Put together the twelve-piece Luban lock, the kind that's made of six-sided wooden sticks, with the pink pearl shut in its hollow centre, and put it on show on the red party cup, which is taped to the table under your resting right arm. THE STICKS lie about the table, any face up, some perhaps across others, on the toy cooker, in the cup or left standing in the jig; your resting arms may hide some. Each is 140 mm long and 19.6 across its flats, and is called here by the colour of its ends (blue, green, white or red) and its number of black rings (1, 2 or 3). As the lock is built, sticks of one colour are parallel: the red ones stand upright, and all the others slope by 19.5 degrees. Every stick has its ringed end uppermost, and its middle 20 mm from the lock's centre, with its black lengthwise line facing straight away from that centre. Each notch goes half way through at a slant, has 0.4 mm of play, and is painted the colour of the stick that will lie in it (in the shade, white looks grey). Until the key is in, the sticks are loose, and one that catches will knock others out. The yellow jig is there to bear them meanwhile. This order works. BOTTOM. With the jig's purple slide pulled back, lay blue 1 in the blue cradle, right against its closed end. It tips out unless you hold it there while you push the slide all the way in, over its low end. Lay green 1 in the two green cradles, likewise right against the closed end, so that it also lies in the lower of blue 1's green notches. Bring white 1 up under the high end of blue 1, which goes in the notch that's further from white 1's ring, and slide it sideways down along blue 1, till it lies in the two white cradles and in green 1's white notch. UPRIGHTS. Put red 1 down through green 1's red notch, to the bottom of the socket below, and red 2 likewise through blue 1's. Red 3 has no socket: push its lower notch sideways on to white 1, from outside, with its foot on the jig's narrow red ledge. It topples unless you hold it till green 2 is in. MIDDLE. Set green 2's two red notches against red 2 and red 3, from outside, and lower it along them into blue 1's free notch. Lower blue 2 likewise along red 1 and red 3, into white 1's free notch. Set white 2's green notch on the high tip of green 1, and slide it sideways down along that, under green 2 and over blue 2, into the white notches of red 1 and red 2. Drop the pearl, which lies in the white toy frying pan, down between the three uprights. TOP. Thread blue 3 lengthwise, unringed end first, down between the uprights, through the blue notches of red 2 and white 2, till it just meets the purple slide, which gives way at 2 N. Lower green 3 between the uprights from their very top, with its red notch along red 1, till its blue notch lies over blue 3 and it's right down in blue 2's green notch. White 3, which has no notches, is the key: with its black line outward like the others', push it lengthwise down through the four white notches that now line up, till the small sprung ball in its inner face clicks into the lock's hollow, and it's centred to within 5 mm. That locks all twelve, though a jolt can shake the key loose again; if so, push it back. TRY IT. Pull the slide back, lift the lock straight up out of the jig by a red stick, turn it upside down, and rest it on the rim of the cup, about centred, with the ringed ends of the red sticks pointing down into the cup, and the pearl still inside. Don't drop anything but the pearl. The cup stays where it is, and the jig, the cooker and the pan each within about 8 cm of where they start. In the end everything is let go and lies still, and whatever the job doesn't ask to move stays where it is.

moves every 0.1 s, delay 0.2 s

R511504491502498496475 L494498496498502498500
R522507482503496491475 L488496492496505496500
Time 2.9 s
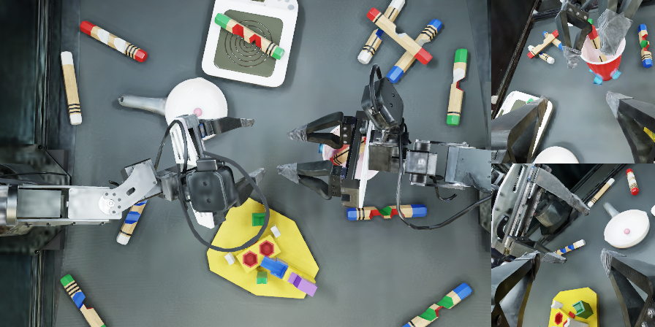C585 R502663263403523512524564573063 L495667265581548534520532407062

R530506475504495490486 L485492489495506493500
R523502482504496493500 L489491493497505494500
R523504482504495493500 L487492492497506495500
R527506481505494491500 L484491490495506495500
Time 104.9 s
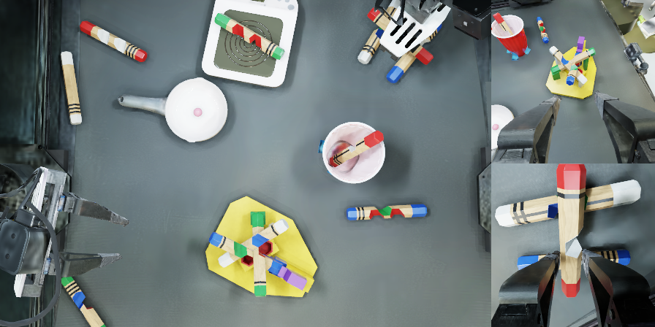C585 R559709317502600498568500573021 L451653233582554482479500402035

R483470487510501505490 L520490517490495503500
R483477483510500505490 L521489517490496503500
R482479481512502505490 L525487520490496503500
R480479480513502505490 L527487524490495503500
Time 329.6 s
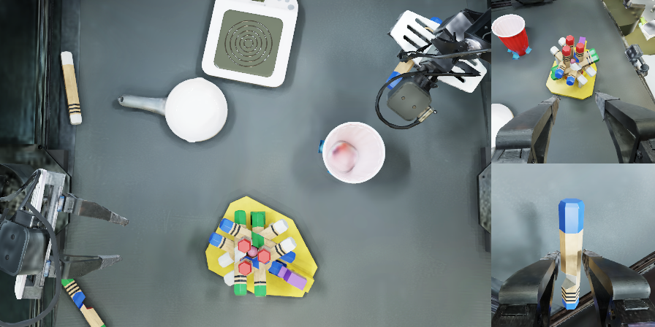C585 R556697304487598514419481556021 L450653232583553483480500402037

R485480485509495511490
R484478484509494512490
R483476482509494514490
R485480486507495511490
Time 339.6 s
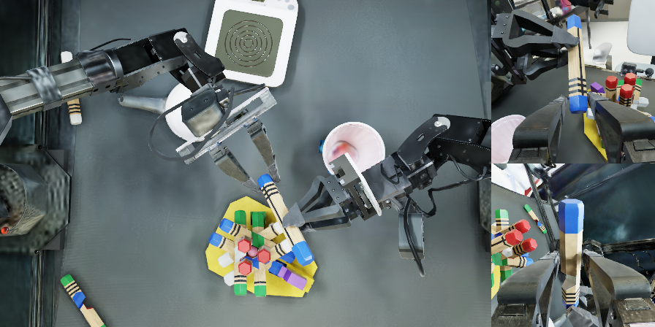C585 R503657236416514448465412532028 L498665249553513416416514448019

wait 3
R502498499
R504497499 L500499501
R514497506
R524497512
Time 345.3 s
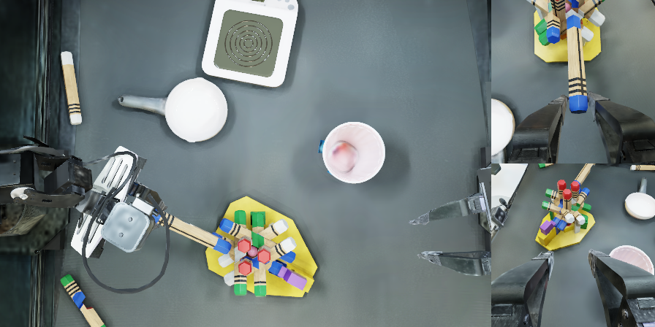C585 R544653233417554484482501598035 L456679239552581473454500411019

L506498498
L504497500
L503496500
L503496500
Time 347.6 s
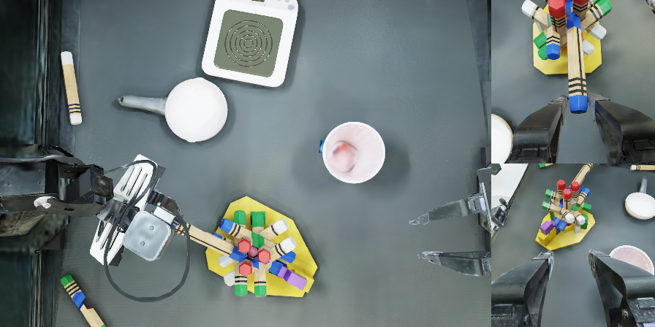C585 R544653233417554484482501598035 L462680235552581472454499411019

hold
hold
hold
L502501499
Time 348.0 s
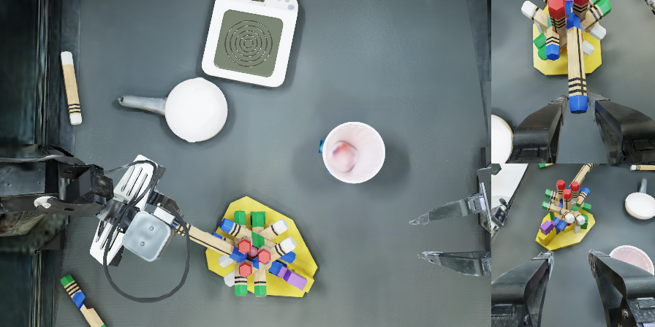C585 R544653233417554484482501598035 L462680235552580472453499412019

L504502498
L506502496
L507502496
L506502495
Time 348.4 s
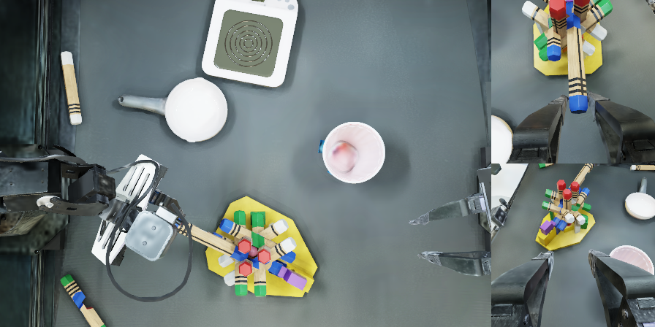C585 R544653233417554484482501598035 L463680236552581472453499412019

L506502496
L506502496
L505503495
L505503495
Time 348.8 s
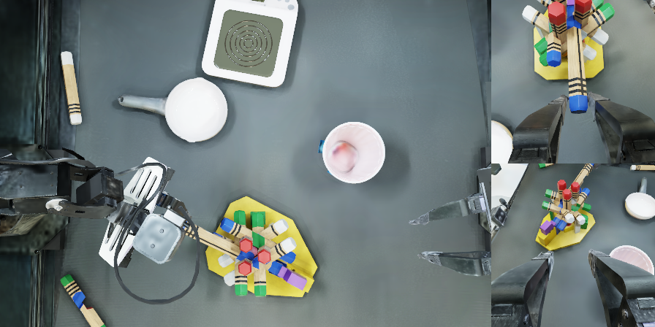C585 R544653233417554484482501598035 L465681235552581472453500412019

L506501495
L503502496
L501501497
hold
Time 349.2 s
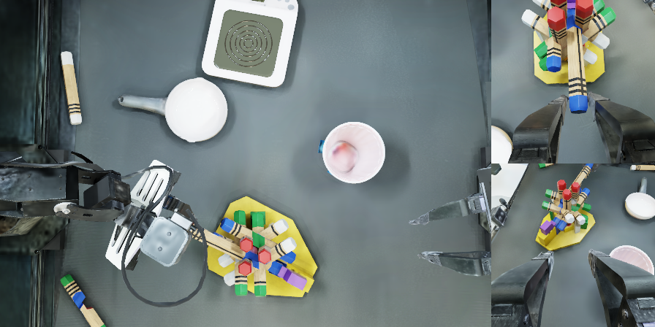C585 R544653233417554484482501598035 L467682234552581472453500412019

hold
L502501499
L503502497
L504502497
L505502497
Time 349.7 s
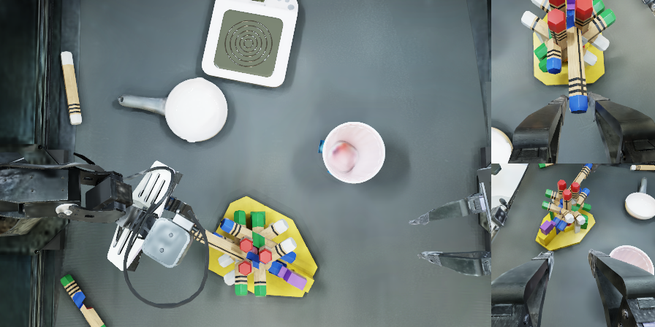C585 R544653233417554484482501598035 L468682233552581472453500412019

L505502497
L505502496
L505502496
L505501496
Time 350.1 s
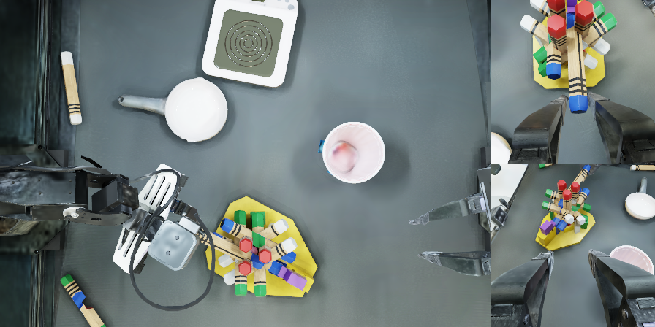C585 R544653233417554484482501598035 L470683232552581472453500412019

L504502497
L505502497
L505502497
L505502496
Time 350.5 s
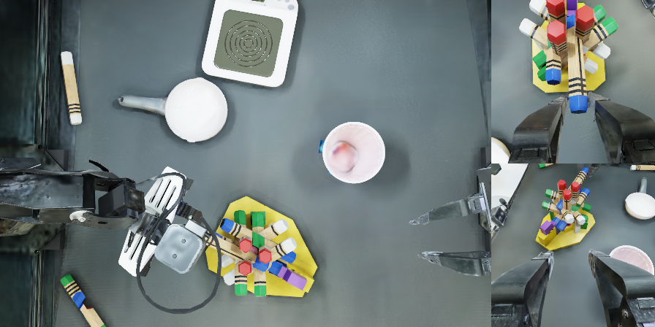C585 R544653233417554484482501598035 L471684231552581472453499412019

L503501497
L501500498
hold
hold
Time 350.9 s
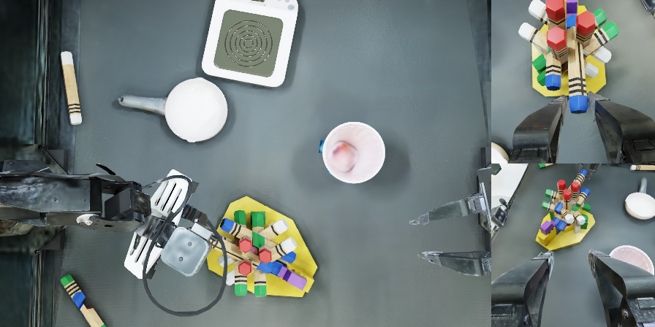C585 R544653233417554484482501598035 L473684230552581472453499412019

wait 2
L502501499
L504502498
L505503497
L506502497
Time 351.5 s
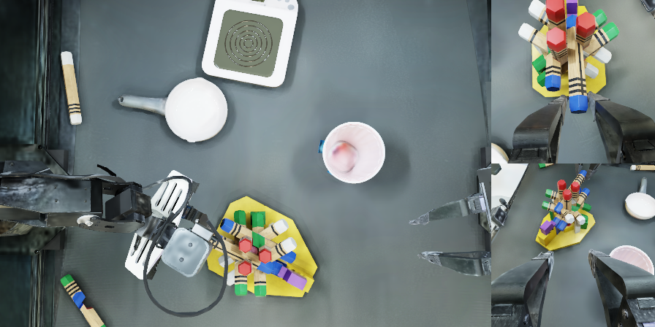C585 R544653233417554484482501598035 L473684230552580472453500412019

L506502497
L506502497
L506502496
L506502497
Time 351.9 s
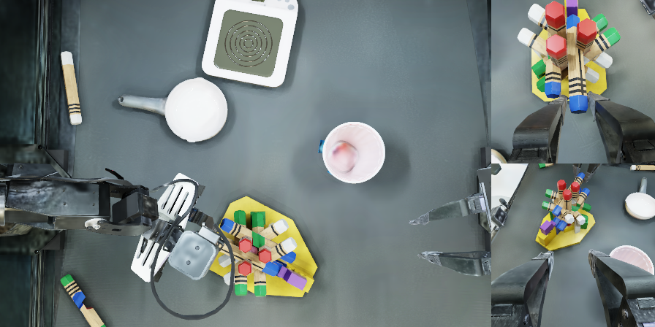C585 R544653233417554484482501598035 L475685229552580472453499412019

L506502497
L506502497
L506502497
L505502497
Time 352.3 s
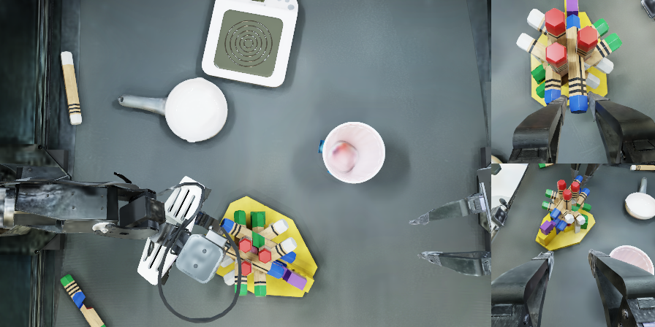C585 R544653233417554484482501598035 L477686228552580472453499412019

L506502497
L506502497
L504501498
L502500499
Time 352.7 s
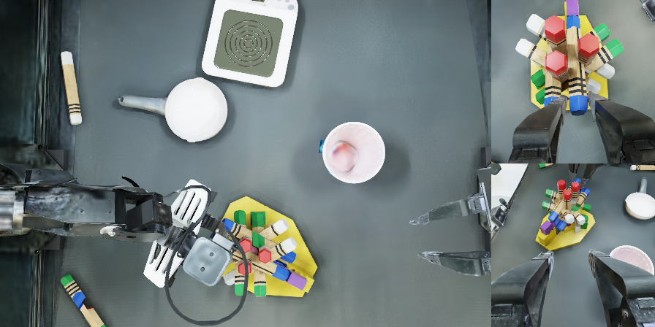C585 R544653233417554484482501598035 L480687227552580472453499412019

hold
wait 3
L500500500501500500514
L501499500501500500507
hold
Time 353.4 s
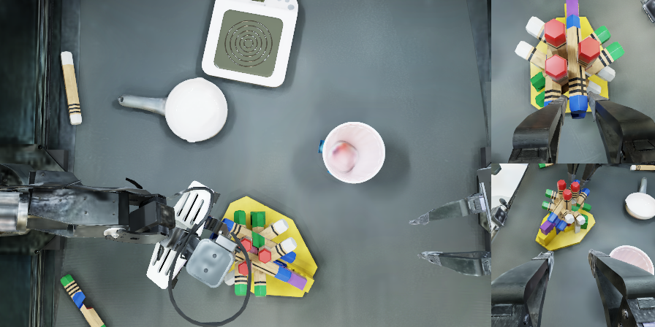C585 R544653233417554484482501598035 L480687227552581472453499412020

hold
hold
hold
hold
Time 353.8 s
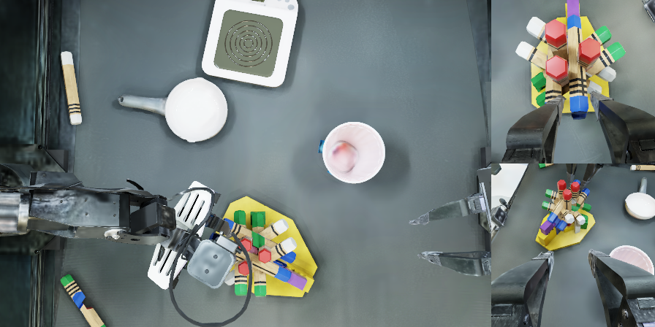C585 R544653233417554484482501598035 L480687227552581472453500412026

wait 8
L498499503
L496498504500499500500
L490490507
L484481508
L472482504502502502512
L463489501504504505512
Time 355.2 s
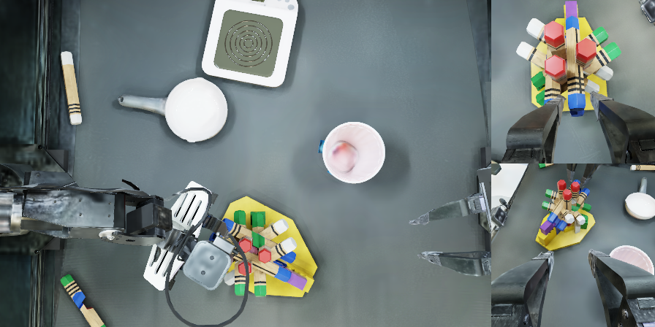C585 R544653233417554484482501598035 L479684227552581472453500412026

L471498500503504505507
L470507495504505506500
L464514492506506507500
L460516489507507508500
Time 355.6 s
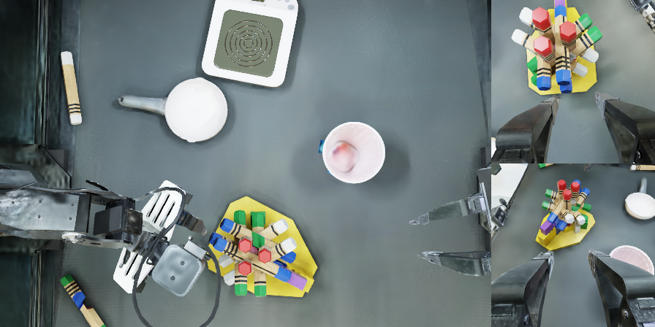C585 R544653233417554484482501598035 L470679227549583473450501413037

L459516488507507508500
L458517489507507509500
L460518490507507509500
L460518490507507509500
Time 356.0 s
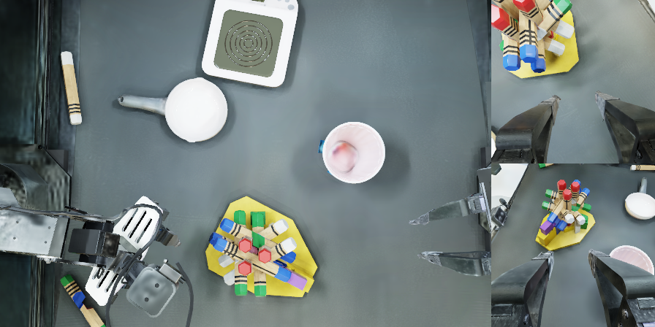C585 R544653233417554484482501598035 L457683222540588476444503417037

L459518490508507509500
L459518491508507509500
L459518491508508509500
L458519492508508509500
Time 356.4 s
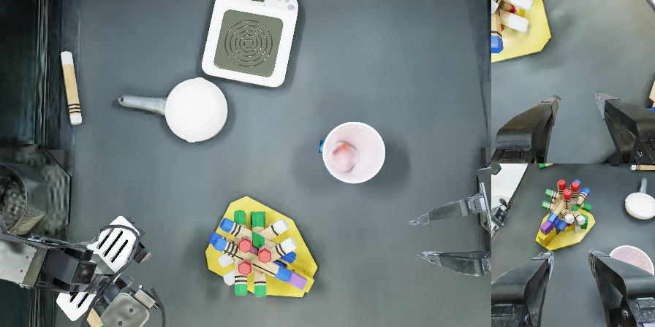C585 R544653233417554484482501598035 L444687217530593480437503422037

L459519492508507509500
L460518492509507509500
L459519493509507510500
L460518493509508509500
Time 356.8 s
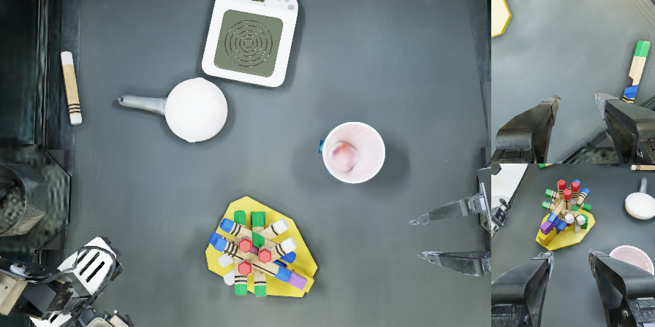C585 R544653233417554484482501598035 L431691212519597485431502428037

L459519494509507510500
L462518494509507509500
L466517496508506508500
L473514498507505506500
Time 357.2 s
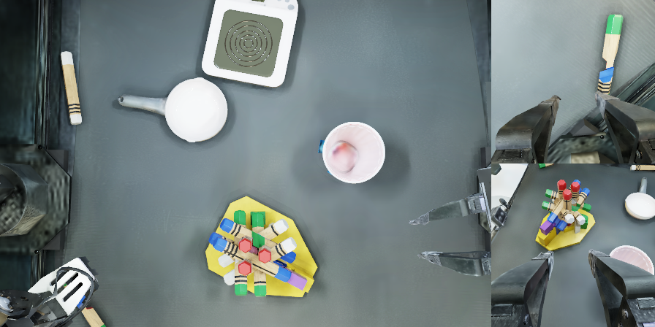C585 R544653233417554484482501598035 L418696207509599491425501434037

L480516501506503505500
L485518503505502504500
L488518504504502503500
L490516504504502503500
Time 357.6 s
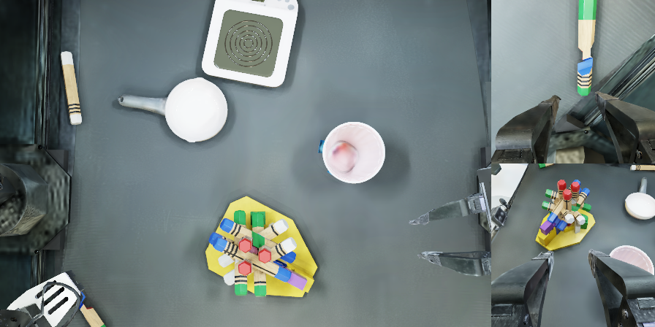C585 R544653233417554484482501598035 L410699204503600495421500439037

L491514505504501503500
L492513505504500503500
L492513505503500502500
L492512505503501502500
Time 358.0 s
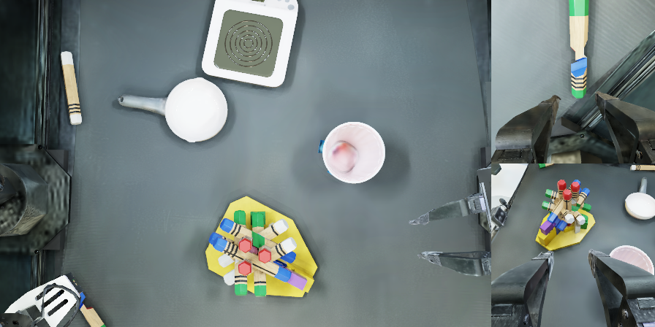C585 R544653233417554484482501598035 L408702204501600497420499440037

L495509505503501502500
L497506504
L498505504
L498504505
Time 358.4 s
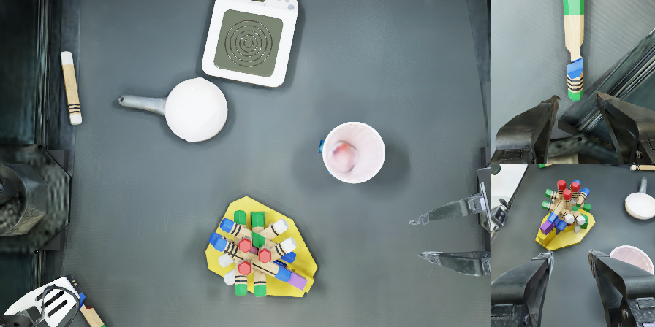C585 R544653233417554484482501598035 L407704203501600498419499441037

L499504504
L499504504
L498504504
L499503504
L498503504
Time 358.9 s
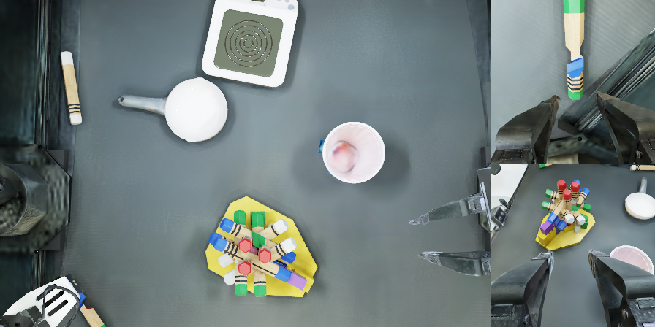C585 R544653233417554484482501598035 L406705203500600498419499441037

L499502503
L499502503
L499502502
L500501502
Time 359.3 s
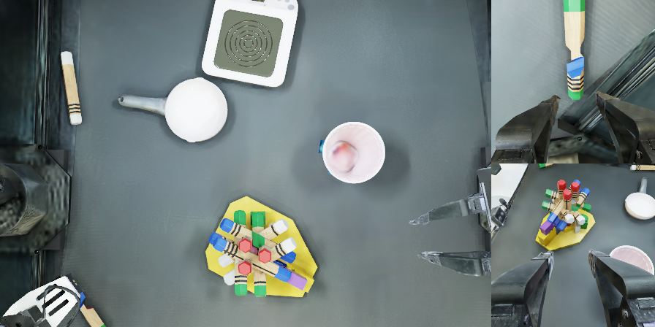C585 R544653233417554484482501598035 L406705204500600499419499441037

L500501502
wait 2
L500509501
L500515500
L500515500
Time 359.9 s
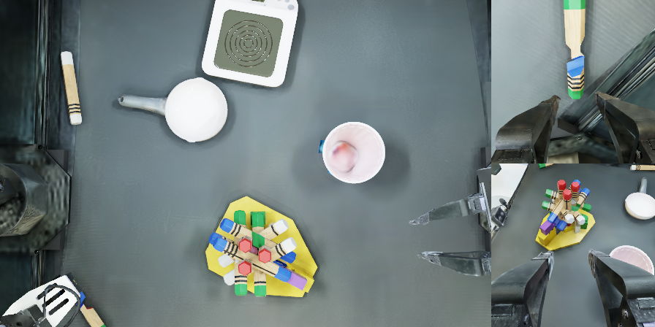C585 R544653233417554484482501598035 L406706204499600500420499441037

L500513500
L500512500
L501510499
L501506499
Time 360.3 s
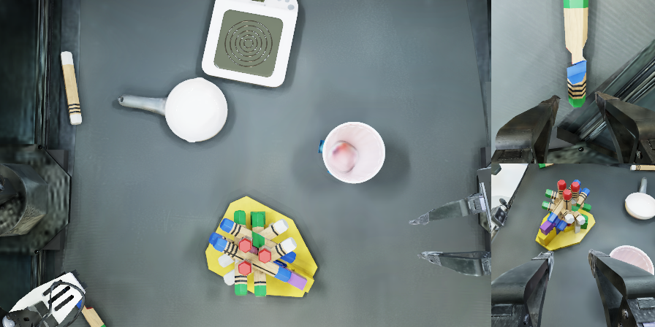C585 R544653233417554484482501598035 L406711204499600500420499441037

L500506499
L500507500
L500508501
L500508500
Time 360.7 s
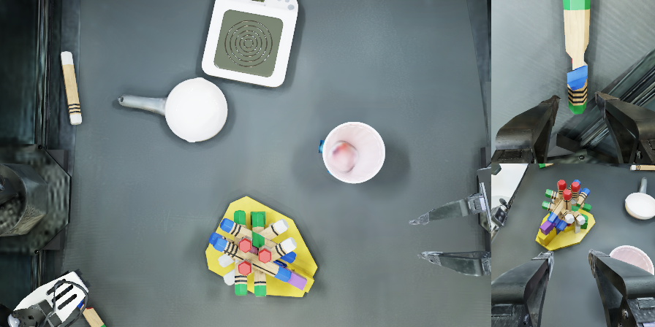C585 R544653233417554484482501598035 L406713204499600500420499441037

L500505500
L500503500
hold
hold
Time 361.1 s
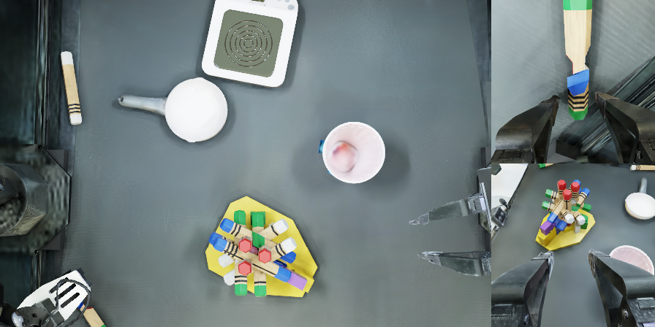C585 R544653233417554484482501598035 L406716204499600500420499441037

hold
hold
L500500500499500499462
L499500501500500499462
L500500500500500499477
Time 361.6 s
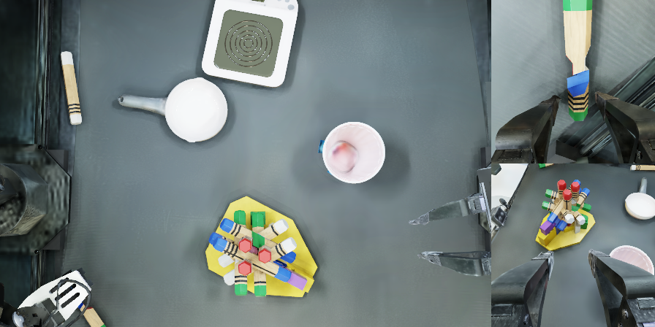C585 R544653233417554484482501598035 L406716204499600500420499441030

L501499499499500499479
L500499499500500500479
L500500500500500500479
hold
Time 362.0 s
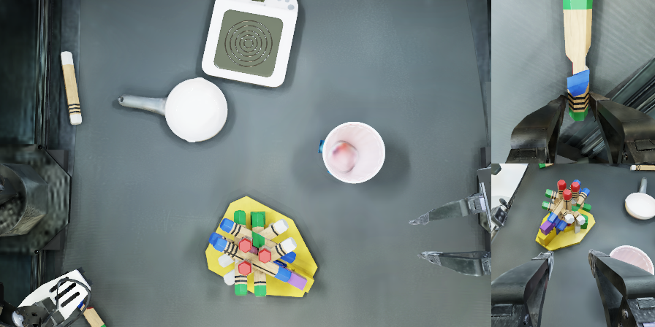C585 R544653233417554484482501598035 L406716204500600500419499441021

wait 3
R499502498501500499500 L503497498499499499490
R499505496501499498500 L506494496498499498490
R495501497507496496500 L505482498497498498490
R491497500512495495500 L504471500498498499490
R488492502516494495500 L509467502493495494490
R488490502517493495500 L514468504489493490490
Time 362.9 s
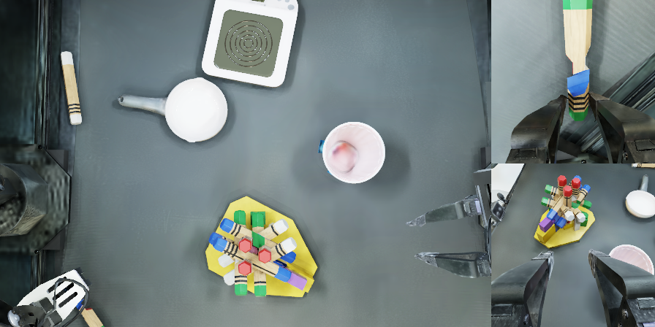C585 R543654233419557486481497598035 L406713205501600499420500441021

R488489502518494495500 L518474505486491487490
R488489503518494495500 L518480507486490487490
R488489503518494495500 L519483507485490486490
R488489504517495495500 L519484508485490486490
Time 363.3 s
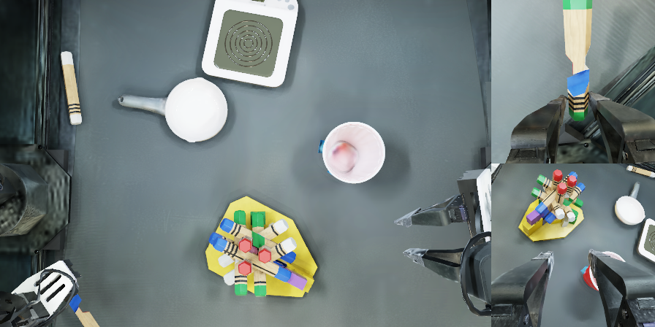C585 R539652234424565493473479594035 L411702206514598486425501434021

R488488504517495495500 L521484507486489486490
R488488503517495495500 L523484507487488487490
R489488504517495495500 L525484507488488486490
R489488504517495496500 L527484508488487486490
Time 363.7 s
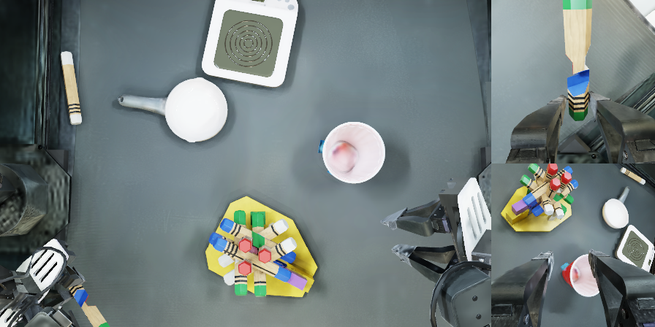C585 R534650235429571502465462585035 L417695208533590471434500425021

R488487504516495496500 L528483508488488486490
R488486504516495496500 L528484510488487486490
R488486505517495495500 L528484511488487486490
R489487504517495495500 L528483511488487486490
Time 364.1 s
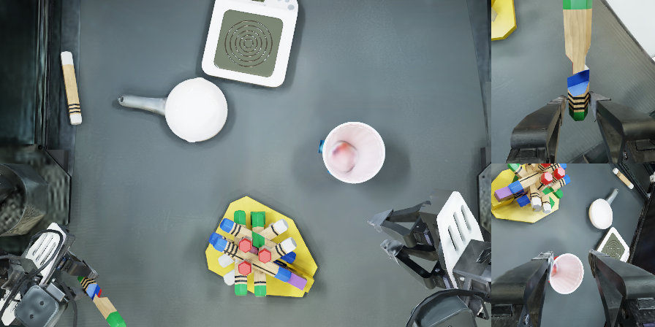C585 R530647236434574513456448573035 L426689211552578465446498416021

R489486504517495496500 L528482512489487486490
R489487504517496496500 L528482513489488486490
R489486504516496496500 L526483513489489486490
R489486505516496496500 L526483515488488486490
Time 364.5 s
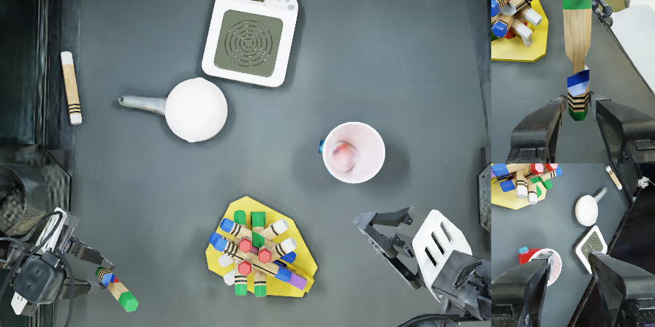C585 R525644238438574524448438558035 L436683215570561464460492409021

R489484506516496496500 L529482515487489487490
R489485505516496496500 L533481515486489488490
R494489503511497498500 L524488511491492493490
R495489503510497499500 L525489511491494496490
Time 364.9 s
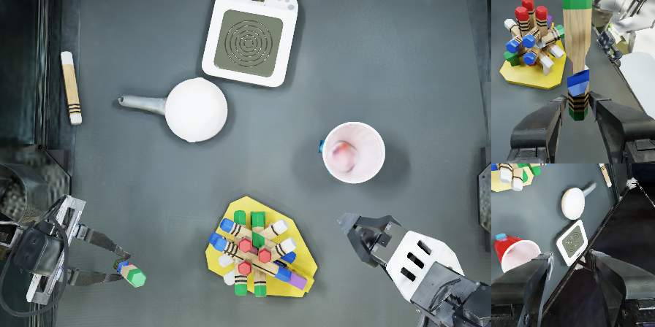C585 R521641239441573535440431541035 L445676220584542466471483406021

R494487503511497499500 L529487511489495496490
R494487504511497498500 L532484514489495495490
R494487504511497498500 L535479515488497495490
R493486504512497498500 L537478513485499496490
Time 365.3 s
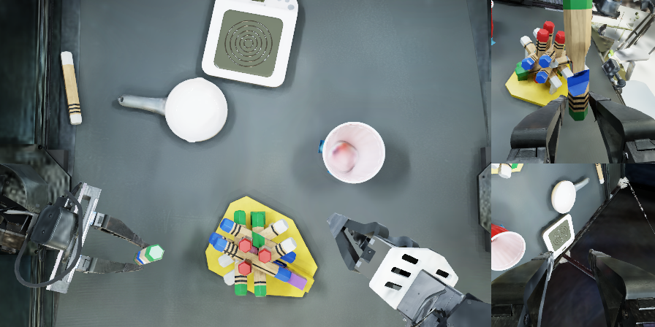C585 R518639240442570542436429529035 L453672225589533469479470407021

R494486504511498499500 L534481513487500497490
R493486503512497498500 L534480514486502497490
R493485505513497497500 L536478513484505497490
R495487504510497499500 L529482512488504497490
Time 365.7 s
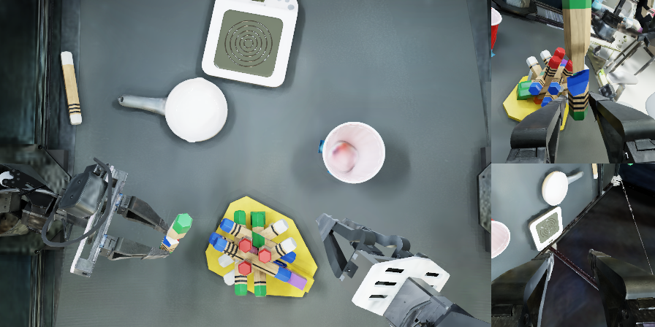C585 R515637241443566549432429517035 L464667229591525466480455413021

R494487505511497499500 L529482513487506498490
R491485506514497498500 L531481511485510499490
R494487505511498499500 L524485511489507498490
R492491509509498499500 L522485512491508498490
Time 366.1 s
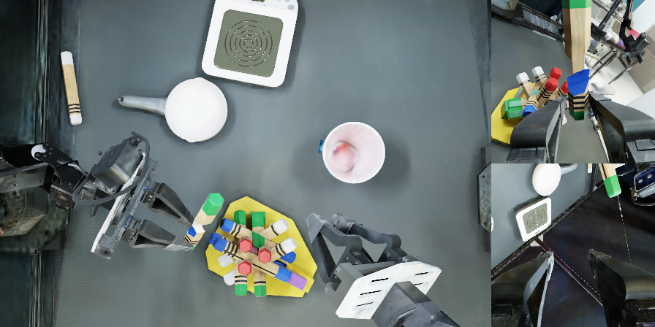C585 R512635242444561556428431503035 L474663232588518455474439425022

R489495513508498499500 L522485510491510499490
R488495515507499500500 L521485511491509498490
R492495516505501501500 L519486511493508498490
R496496513503501502500 L516488508495508498490
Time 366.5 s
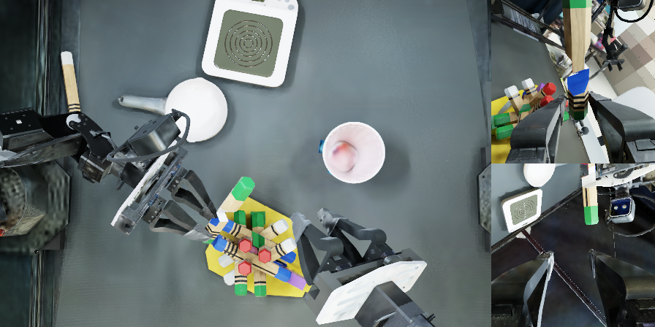C585 R507635243444557560425434493035 L481659235582512443467429438022

R498496510 L514489508496507498490
R499496510 L512490508496506498490
R501498510 L511490508497505498490
R501498510 L510489507497504497490
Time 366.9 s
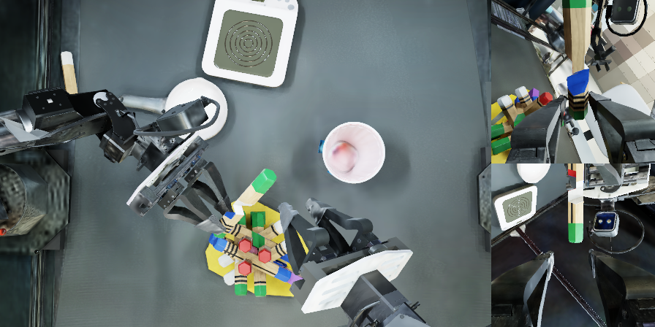C585 R505636245443555561426434491035 L485657237575508435462425447021

R503495508 L507491506499502497490
R505492508500502502500 L505493505
R505491507500502502500 L504493505
R506491507 L504493504
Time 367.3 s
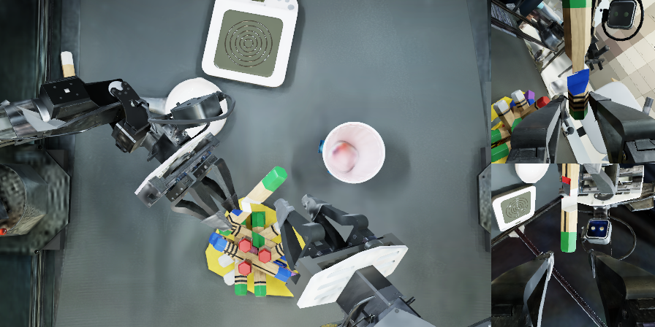C585 R504636246443555561426433491035 L487656238572506430459423451021

R505491507 L504493505
R505492506 L504493504
R505492506 L503494504
R505492506 L502496504
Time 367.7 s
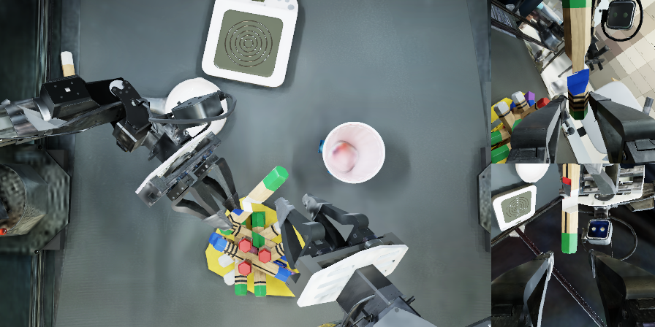C585 R504636247443555561426434491035 L487656238572506430458423451021

R504492506 L501498502
R503494504
R502496502
R501499501
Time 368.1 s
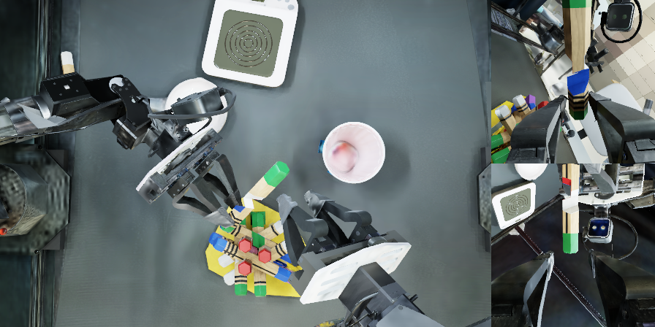C585 R504635248443555562426433492035 L488655239572505431458424451021

hold
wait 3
R497504506
R493507509500499501500
R493507510
